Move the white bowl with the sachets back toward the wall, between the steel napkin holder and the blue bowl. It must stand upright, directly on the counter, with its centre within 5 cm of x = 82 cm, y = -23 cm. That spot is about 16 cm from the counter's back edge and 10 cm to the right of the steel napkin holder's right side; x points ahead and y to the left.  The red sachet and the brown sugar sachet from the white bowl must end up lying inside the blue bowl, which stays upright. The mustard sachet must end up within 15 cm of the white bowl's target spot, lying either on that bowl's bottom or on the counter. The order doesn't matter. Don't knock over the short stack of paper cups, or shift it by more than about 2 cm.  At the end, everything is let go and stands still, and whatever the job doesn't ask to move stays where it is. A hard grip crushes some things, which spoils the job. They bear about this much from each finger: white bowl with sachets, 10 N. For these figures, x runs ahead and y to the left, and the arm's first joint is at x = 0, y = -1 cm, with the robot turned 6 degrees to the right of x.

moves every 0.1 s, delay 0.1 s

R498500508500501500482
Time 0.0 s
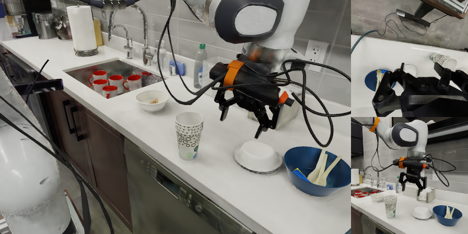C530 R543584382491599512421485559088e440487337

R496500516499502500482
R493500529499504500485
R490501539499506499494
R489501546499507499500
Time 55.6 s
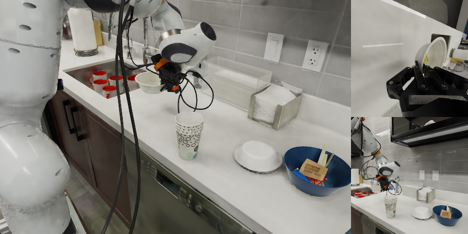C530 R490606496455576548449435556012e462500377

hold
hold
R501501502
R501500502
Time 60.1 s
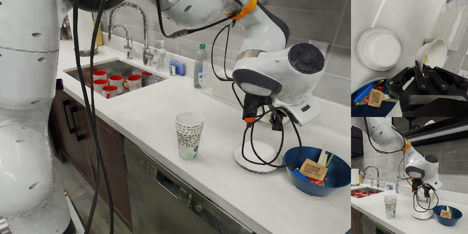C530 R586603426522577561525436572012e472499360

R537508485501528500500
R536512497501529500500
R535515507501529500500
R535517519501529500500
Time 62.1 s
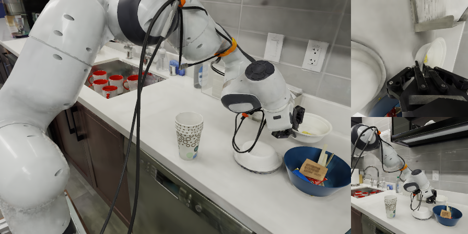C530 R608623435557577529568436536012e483519384

R507516499
R506514499
R506513499
R506511499
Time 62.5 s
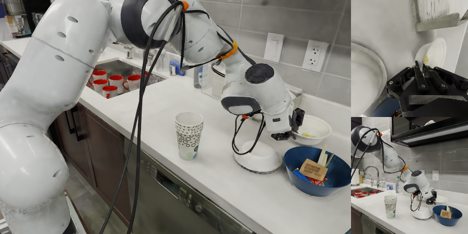C530 R609624435557577529568436535012e484520385

R506511499
R506510498
R505510498
R505510498
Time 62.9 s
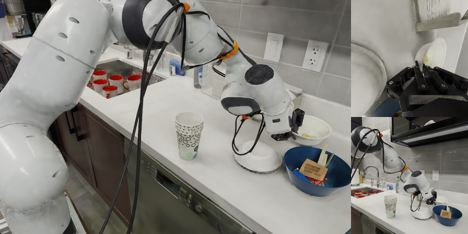C530 R609625435558576529568435534012e485521385

R504507499
R503503500
hold
R500498502
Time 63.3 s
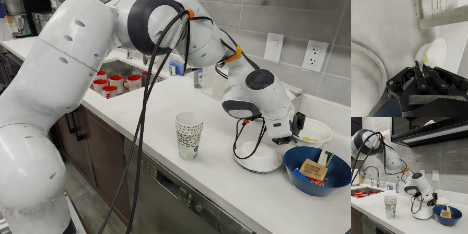C530 R611628434558576529568435534012e486522385

R498498501
R498498500
R498499499
R498499499
R498499499
R498499499
R498499499
R498499499
R498499499500500500528
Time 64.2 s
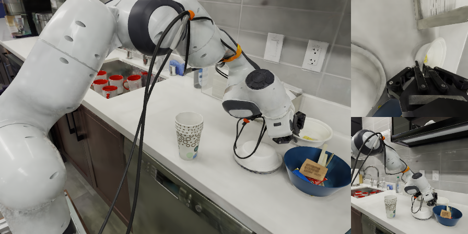C530 R611627435558576529568435534012e486523385

R498499499500500500528
R498499499500499500525
R498499499500499500516
R493493497500500500507
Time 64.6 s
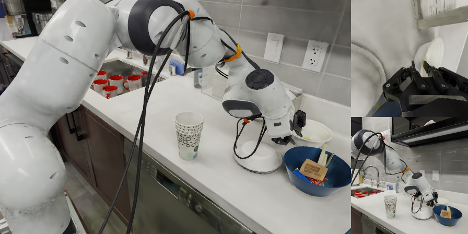C530 R611627435558576529567435535041e486522384

R489487495
R481478491
R475472489
R469467487
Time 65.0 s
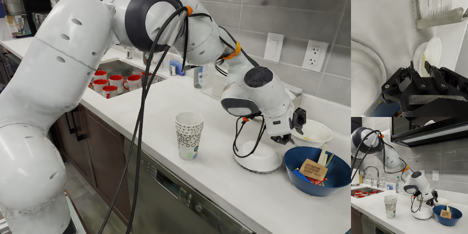C530 R609623433559575529567434534040e484519383

R466465486
R465465484
R465465483
R467470484
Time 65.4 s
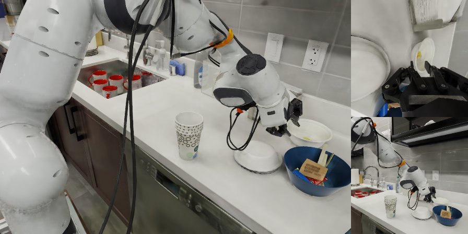C530 R601612430560575529566433534040e476510379

R470474486
R475481489
R479486491
R484491493500499503500
